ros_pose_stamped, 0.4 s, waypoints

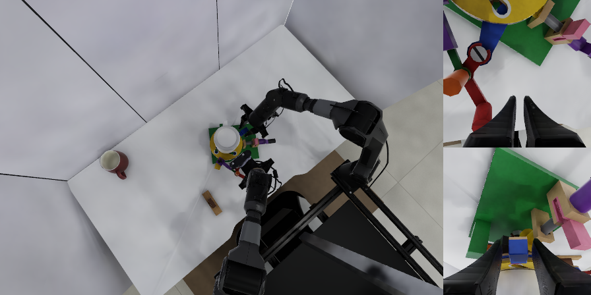R 381 -94 89, 5 51 -86, -100 8 -1, 33. L 235 -15 112, 13 -21 -97, 0 -98 22, 8. Camera 240 140 1022, 15 -12 -98, -63 -78 0
right_pose: {position: {x: 0.3805, y: -0.0938, z: 0.0890}, orientation: {x: -0.654, y: 0.709, z: 0.176, w: 0.197}}
right_gripper: {position: 0.0327}
left_pose: {position: {x: 0.2348, y: -0.0154, z: 0.1119}, orientation: {x: 0.992, y: 0.008, z: 0.066, w: 0.109}}
left_gripper: {position: 0.0085}

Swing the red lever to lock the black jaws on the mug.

right_pose: {position: {x: 0.3801, y: -0.0925, z: 0.0891}, orientation: {x: -0.657, y: 0.706, z: 0.175, w: 0.197}}
right_gripper: {position: 0.0316}
left_pose: {position: {x: 0.2332, y: -0.0141, z: 0.1098}, orientation: {x: 0.992, y: 0.011, z: 0.064, w: 0.106}}
left_gripper: {position: 0.0074}
